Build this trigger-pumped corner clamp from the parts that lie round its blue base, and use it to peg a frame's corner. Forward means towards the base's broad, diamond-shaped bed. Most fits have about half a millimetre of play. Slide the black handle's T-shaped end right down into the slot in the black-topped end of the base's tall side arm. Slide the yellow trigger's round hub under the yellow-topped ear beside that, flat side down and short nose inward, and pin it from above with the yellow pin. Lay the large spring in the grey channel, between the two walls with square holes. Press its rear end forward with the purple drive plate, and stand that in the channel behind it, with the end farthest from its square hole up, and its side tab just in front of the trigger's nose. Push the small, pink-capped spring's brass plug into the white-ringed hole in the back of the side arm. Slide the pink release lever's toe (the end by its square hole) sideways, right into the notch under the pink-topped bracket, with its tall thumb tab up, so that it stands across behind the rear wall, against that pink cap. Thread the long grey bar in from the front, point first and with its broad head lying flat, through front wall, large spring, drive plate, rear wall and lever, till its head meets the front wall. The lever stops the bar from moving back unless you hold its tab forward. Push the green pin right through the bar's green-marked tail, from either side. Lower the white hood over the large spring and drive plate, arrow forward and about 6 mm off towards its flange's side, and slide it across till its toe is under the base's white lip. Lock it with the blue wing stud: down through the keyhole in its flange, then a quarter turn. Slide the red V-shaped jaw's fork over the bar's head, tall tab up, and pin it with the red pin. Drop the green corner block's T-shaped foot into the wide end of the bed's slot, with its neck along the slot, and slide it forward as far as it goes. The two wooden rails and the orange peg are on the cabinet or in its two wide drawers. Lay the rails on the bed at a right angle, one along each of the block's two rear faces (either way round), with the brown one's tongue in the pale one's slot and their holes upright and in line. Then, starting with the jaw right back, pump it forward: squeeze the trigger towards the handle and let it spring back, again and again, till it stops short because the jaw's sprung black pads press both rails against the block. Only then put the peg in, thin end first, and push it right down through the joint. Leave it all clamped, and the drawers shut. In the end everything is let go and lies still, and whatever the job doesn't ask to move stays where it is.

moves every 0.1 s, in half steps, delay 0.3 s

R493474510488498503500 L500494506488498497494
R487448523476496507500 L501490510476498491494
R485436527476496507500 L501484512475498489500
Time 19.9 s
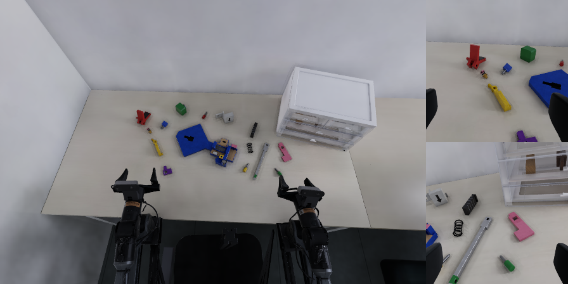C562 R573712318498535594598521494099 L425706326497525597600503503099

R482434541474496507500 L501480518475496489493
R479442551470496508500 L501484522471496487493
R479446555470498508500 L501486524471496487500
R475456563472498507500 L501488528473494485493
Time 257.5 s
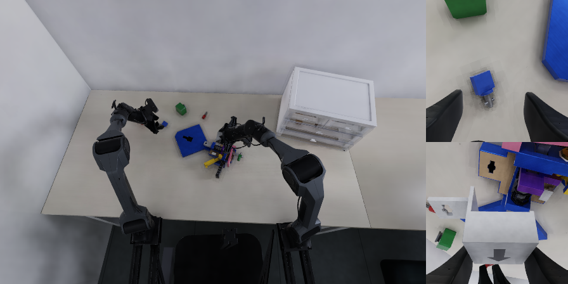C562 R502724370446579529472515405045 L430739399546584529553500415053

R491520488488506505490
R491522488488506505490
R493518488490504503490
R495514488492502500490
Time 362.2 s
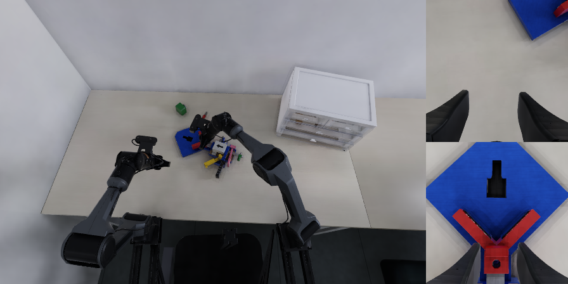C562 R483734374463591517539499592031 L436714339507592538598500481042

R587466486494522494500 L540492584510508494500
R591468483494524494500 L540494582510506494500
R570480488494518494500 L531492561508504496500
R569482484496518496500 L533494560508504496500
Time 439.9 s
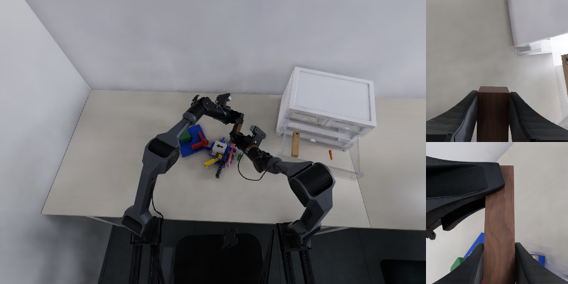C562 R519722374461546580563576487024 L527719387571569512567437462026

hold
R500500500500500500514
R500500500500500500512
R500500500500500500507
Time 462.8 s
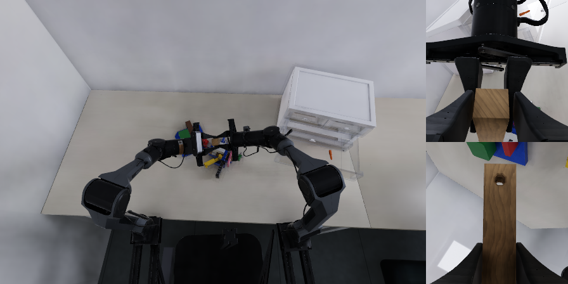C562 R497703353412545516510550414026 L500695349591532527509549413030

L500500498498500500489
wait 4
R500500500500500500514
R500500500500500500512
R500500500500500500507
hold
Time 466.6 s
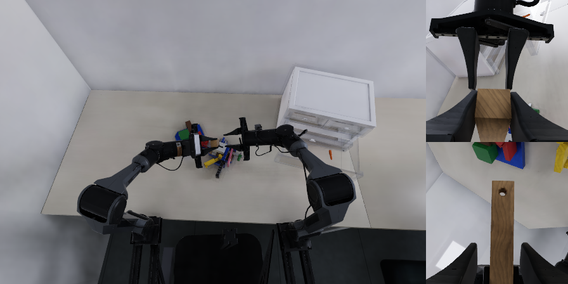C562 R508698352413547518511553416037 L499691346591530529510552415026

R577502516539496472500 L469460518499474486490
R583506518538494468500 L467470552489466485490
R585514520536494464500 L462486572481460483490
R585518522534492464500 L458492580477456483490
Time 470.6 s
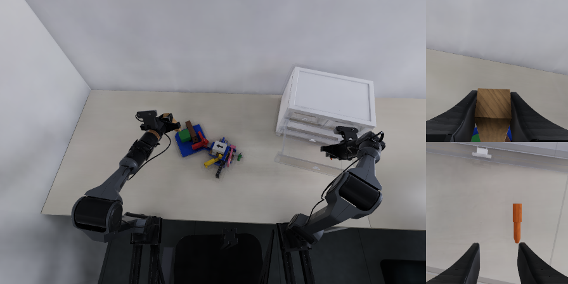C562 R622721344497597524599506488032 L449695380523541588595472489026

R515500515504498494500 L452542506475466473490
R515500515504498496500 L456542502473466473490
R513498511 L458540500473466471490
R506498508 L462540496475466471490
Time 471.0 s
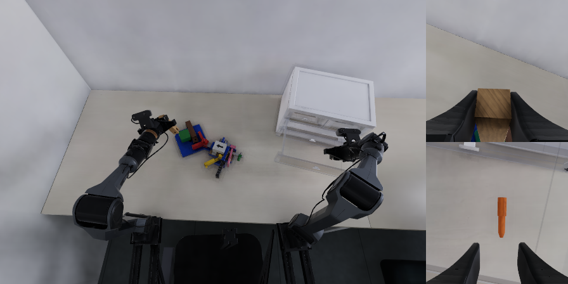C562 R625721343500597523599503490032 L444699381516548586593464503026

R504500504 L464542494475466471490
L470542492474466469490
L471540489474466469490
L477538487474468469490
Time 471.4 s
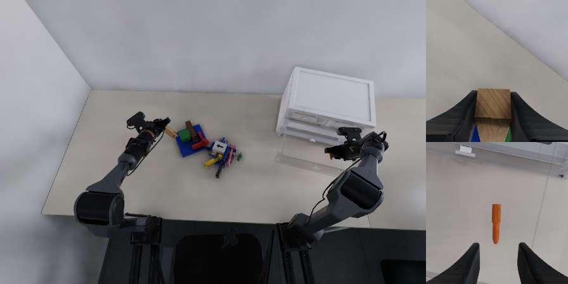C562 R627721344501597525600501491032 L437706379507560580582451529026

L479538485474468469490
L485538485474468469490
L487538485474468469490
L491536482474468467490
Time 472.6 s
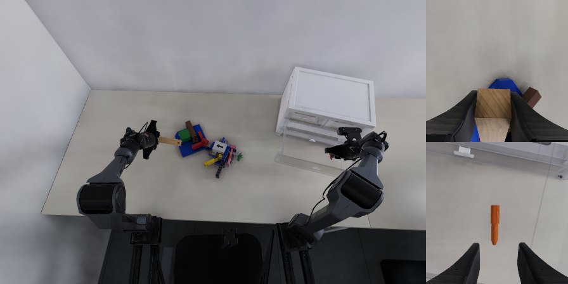C562 R627721344502597525600501491032 L433722368511585552523447582026

L523512485476474463490
L527508487476474461490
L529506488476474459490
L532502490476476459490
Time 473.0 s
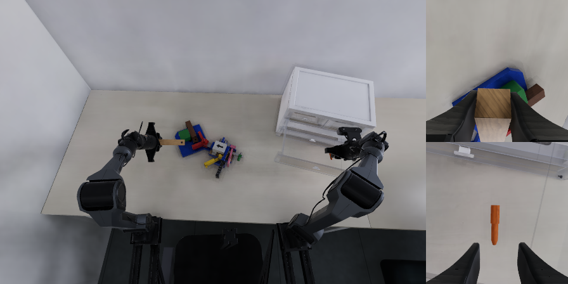C562 R627721344502597525600501491032 L437725365520588544500456590026

L532498492476476459490
L530508498474478463490
L526518505474480465490
L519546513473488473490
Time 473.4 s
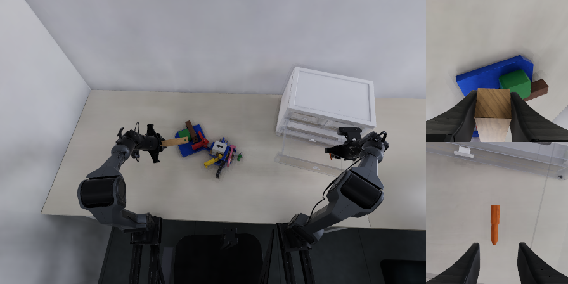C562 R627721344502597525600501491032 L441725363533587537478469592026

L509564520473494483490
L503568520475498489490
L501554514482498493490
L501544510488500495490
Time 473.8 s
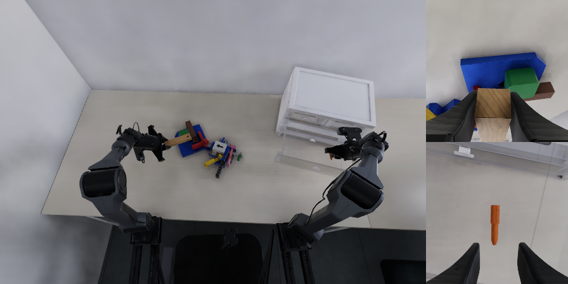C562 R627721344502597525600501491032 L445728363542585531465484592026

L502538506492500494490
L500534506494500496490
L498530506
L496524506
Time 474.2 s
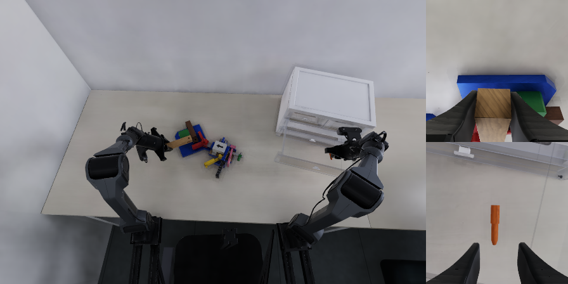C562 R627721344502597525600501491032 L445738365545587521463496593026

L498522506
L498522504498502498490
L498524502
L498524502
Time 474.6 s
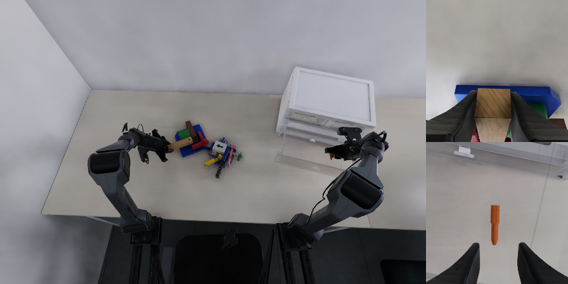C562 R627721344502597525600501491032 L445742366546587520462498593026

L498516504
L498510504
L498506502
L498504502
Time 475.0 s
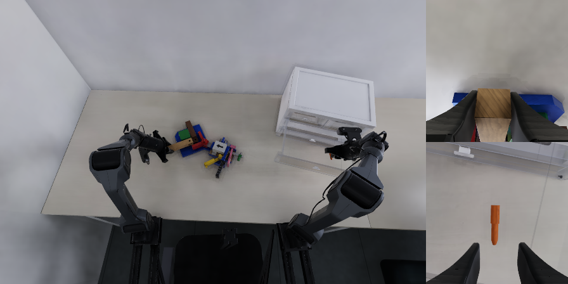C562 R627721344502597525600501491032 L445745366546587519463499593026

L498504502
L498504502
hold
hold
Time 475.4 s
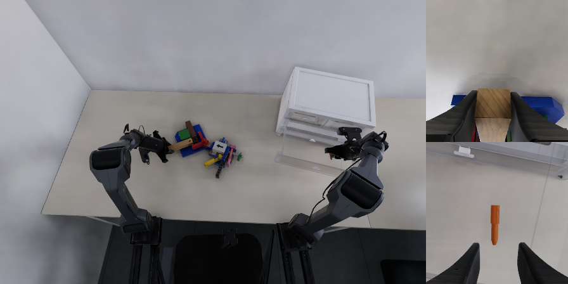C562 R627721344502597525600501491032 L445746366546587519463499593026

hold
hold
hold
hold
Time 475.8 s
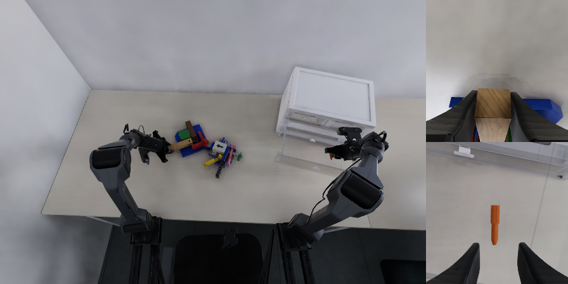C562 R627721344502597525600501491032 L445747366546587519463499593026

L504502502
L506504504498498500490
L506506504
L506508504
L506510502
L506512502
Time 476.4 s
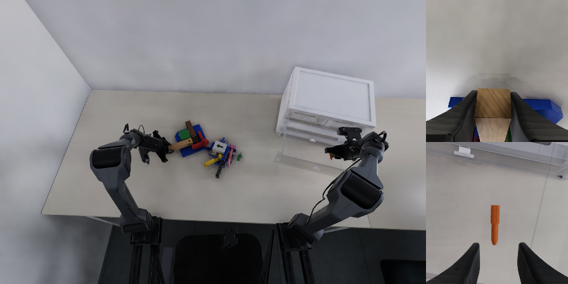C562 R627721344502597525600501491032 L445747367547586519463500593026

L504508502
L502506502
L502504502
hold
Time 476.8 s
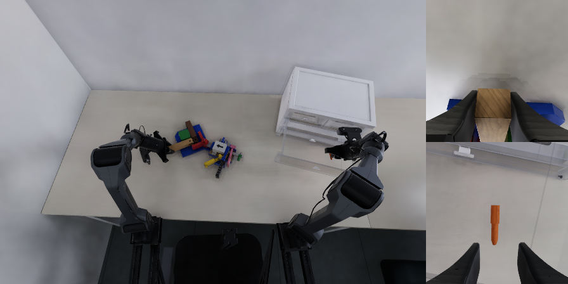C562 R627721344502597525600501491032 L446748367547586518462501593026

hold
hold
hold
hold
hold
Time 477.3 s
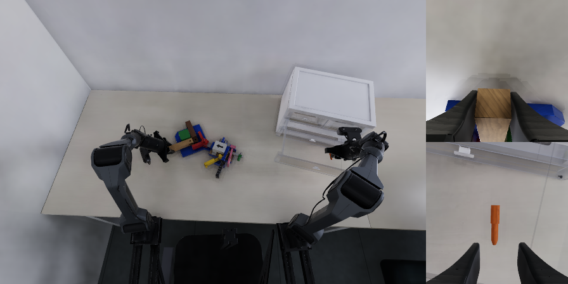C562 R627721344502597525600501491032 L446748367547586519462501592026

hold
L500500498
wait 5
L500498498
L500498496
L500498496
L500498496
L500498496
hold
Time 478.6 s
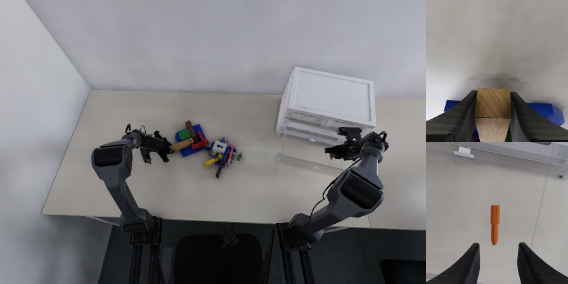C562 R627721344502597525600501491032 L446748367546587519462500592026

hold
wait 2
L498498500500502500514
L498498500500502500511
L500498500500502500506
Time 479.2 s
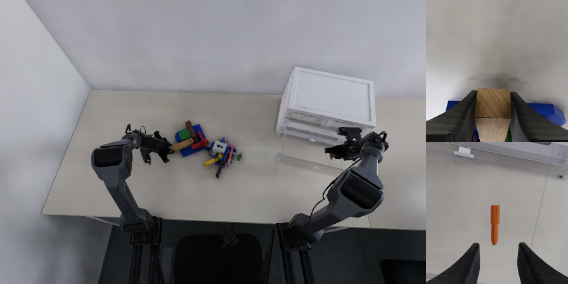C562 R627721344502597525600501491032 L446748367546587519462500592026

hold
hold
L500498504
L486496499500498500500
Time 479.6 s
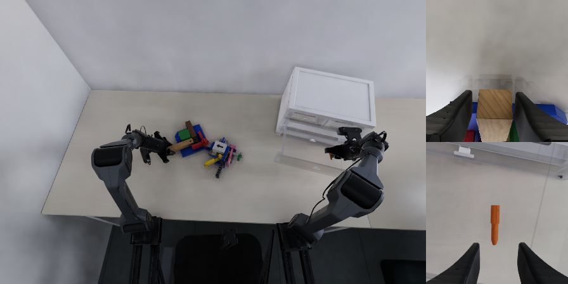C562 R627721344502597525600501491032 L446749366546587518463500593036

L472494493502496500500
L461492488500494500500
L457494480500494500500
L467498482500488500500
L479502485500482500500
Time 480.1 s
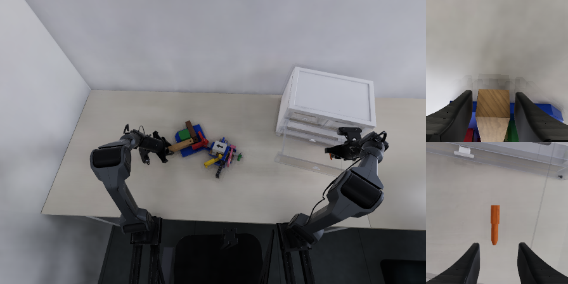C562 R627721344502597525600501491032 L444748366546587519461500592036

L490504493500484500471
L492504500500488500471
L494502504500494500485
L494502502
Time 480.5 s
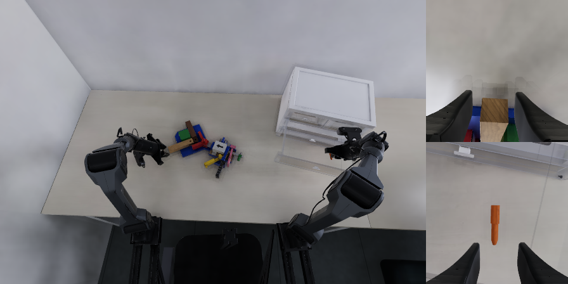C562 R627721344502597525600501491032 L439747363545587521456500590029

L496502502
L496502502
L496502502
L502502504
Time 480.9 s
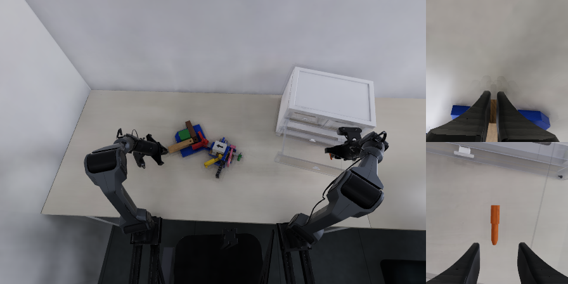C562 R627721344502597525600501491032 L439747363545587522455500589005

L510500505
L516498505
L518498507
L520498507
L521498511
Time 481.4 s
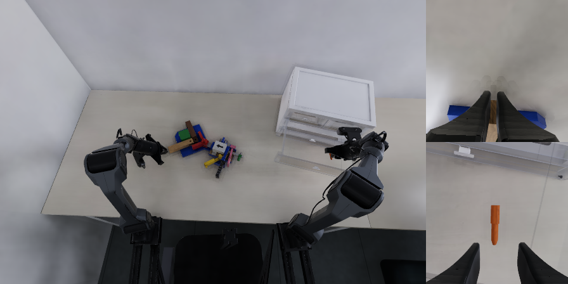C562 R627721344502597525600501491032 L438747364544587523453500588005

L521496513
L523496513
L517498511
L517498511
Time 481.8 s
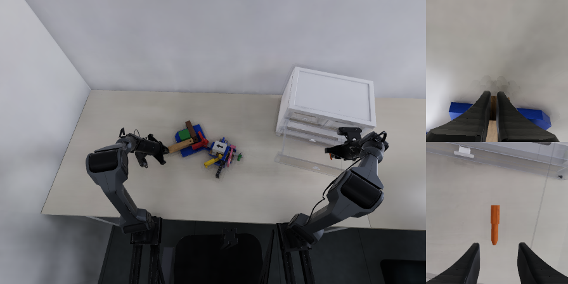C562 R627721344502597525600501491032 L441747364544587523453501588005

L517498511
L515500511
L517500511
L519502511
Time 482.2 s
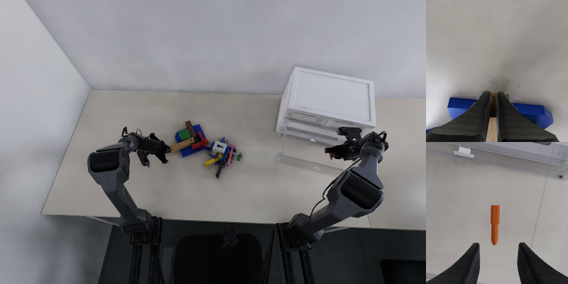C562 R627721344502597525600501491032 L443746365544587523452501588005

L516502509
L510504505
L506504504
L506504504
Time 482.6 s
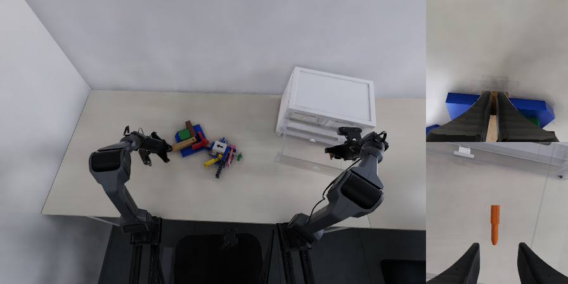C562 R627721344502597525600501491032 L445746366544587524452500588005

L506504504
L506504504
L504504504
L502502504
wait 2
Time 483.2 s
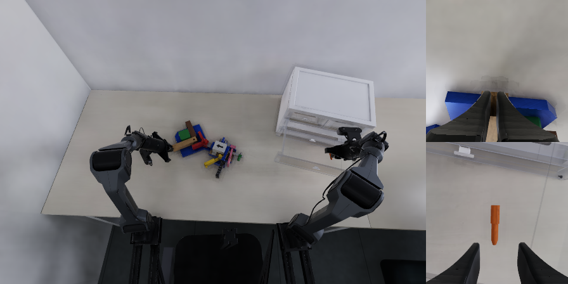C562 R627721344502597525600501491032 L446746367544587523453500588005

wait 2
L502500500
L504500502
L506500502
L506500502
L504500502
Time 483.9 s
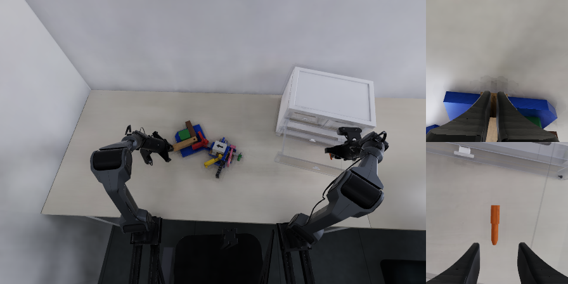C562 R627721344502597525600501491032 L446746367544587523453500588005

hold
hold
hold
hold
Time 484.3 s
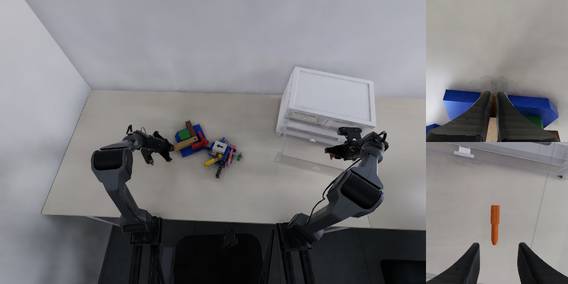C562 R627721344502597525600501491032 L447746367544587523453500588005

L490490493502506502500
L477482487504512504500
L477476481508526510500
L481472477513538513500
L487472473513546515500
L487472473513548517500
L485472473513548517500
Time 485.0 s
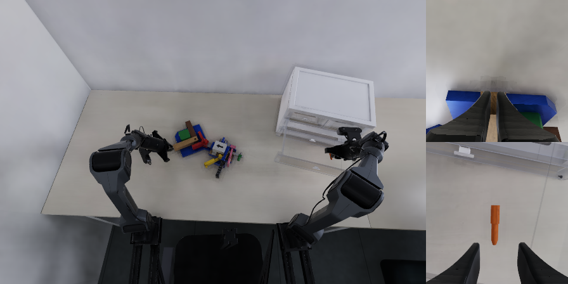C562 R627721344502597525600501491032 L445745366543587523459497591005

L483472475515548519500
L481472475513548519500
L479472475513548519500
L477472473513548519500
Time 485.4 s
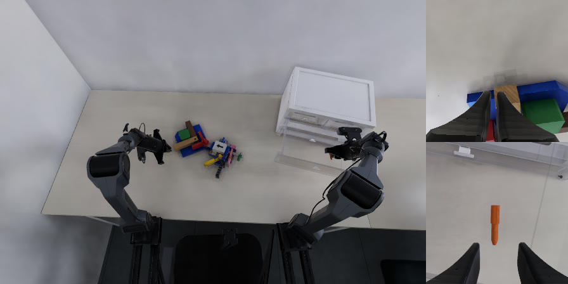C562 R627721344502597525600501491032 L444741363541589518482488598005

L475474473513548521500
L471474473511548521500
L469474472509546522500
L467474472509546524500
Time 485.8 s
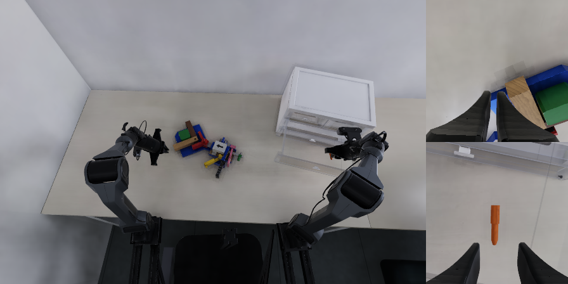C562 R627721344502597525600501491032 L441737359537592515508481598005

L465474474509546524500
L463474474507546524500
L463472474507546526500
L467474478507546524500
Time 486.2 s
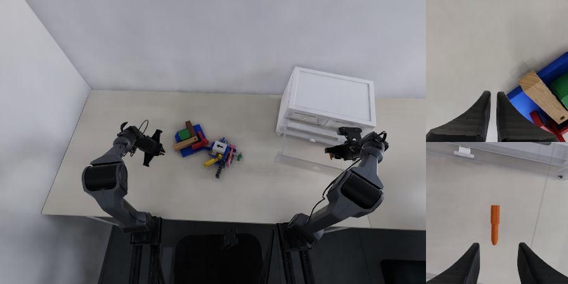C562 R627721344502597525600501491032 L438734355530595512534478592005

L475476483505548524500
L494480490503548522506
L510484495503550520506
L530490502503550516514
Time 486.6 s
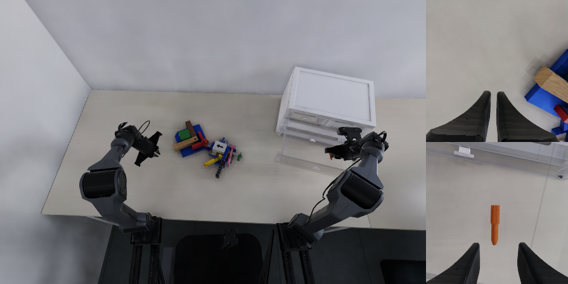C562 R627721344502597525600501491032 L433731352521597510556480580005

L545494510503550514512
L563500513501550512517
L573508510499550510512
L548508506496536508505
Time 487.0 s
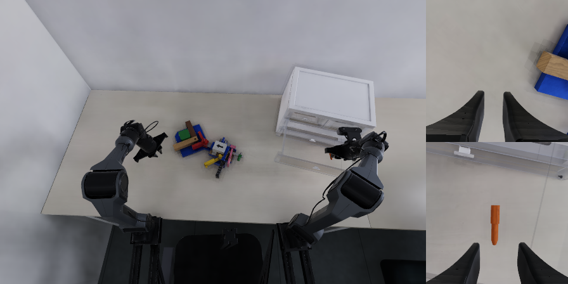C562 R627721344502597525600501491032 L436729352515599507577484562018

L550508501498536508511
L558508501498538508511
L548506500498532508506
L554508497498534508512
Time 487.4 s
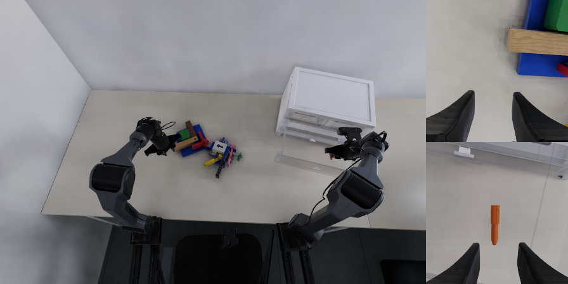C562 R627721344502597525600501491032 L447729354513599505589486544032

L560510495498538508511
L550508495500534508505
L554508491500534508512
L561510487500538508512
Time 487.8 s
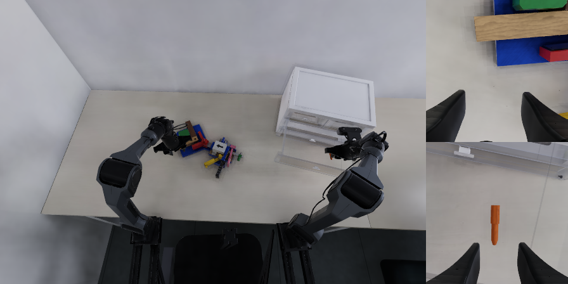C562 R627721344502597525600501491032 L457731355511599502596489527051

L554510489500534508506
L555510485500534508511
L559512481500536508511
L553510483500534508506
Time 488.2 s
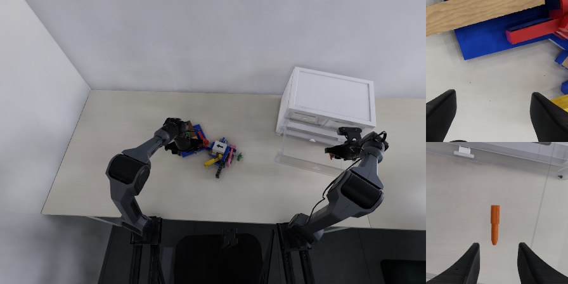C562 R627721344502597525600501491032 L469733354509600501599491509065

L557510479502536508512
L555510477502534508511
L553510477502532508505
L531506484500522506500
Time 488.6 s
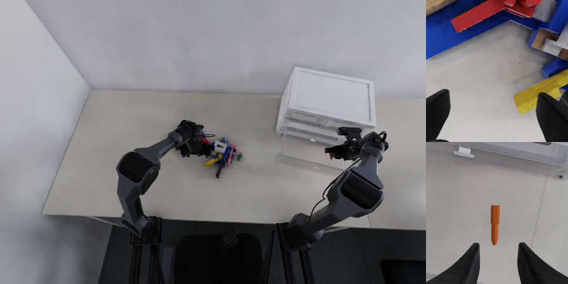C562 R627721344502597525600501491032 L478734351507600500600493493076

L521504487500520506511
L517504487500518506511
L519504487502518506506
L517504487502518506500
